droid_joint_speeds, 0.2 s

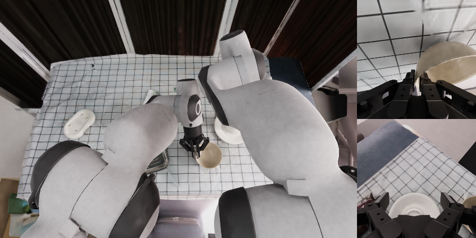R joints 30 26 -29 -102 -12 100 94, 537 -293 202, -39 -42 -82, -73 68 0, 85. L joints -31 41 4 -99 -30 104 -55, 414 -87 55, -65 -16 -74, 4 -98 18, 7. Camera 222 -24 885, 39 2 -92, 4 -100 -1

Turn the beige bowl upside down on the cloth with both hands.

[-0.05, -0.36, 0.04, -0.42, 0.02, 0.34, -0.57, 0.00, -0.03, -0.02, 0.02, 0.00, 0.00, -0.02, 0.00, 0.99]
